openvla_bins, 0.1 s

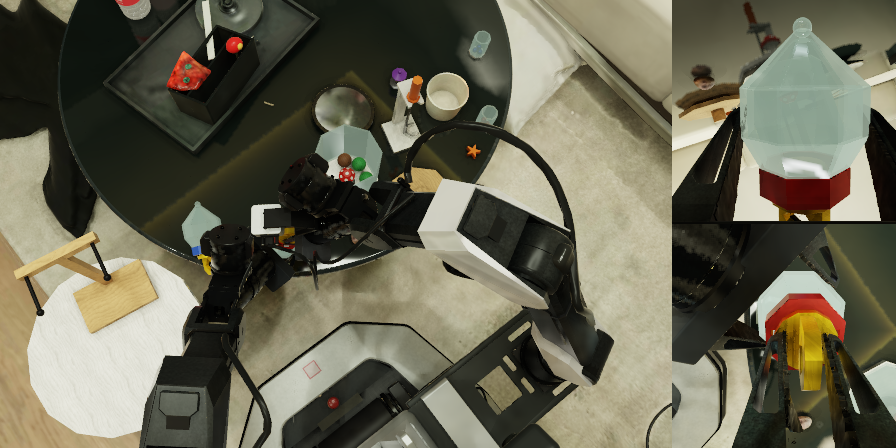R -75 15 886, -56 17 81, -3 -98 19, 18. L -96 25 941, 35 -45 82, -68 -72 -11, 66. Camera 992, 0 -29 -96

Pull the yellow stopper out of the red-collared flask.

128 128 128 128 128 129 0 128 128 128 128 128 128 131
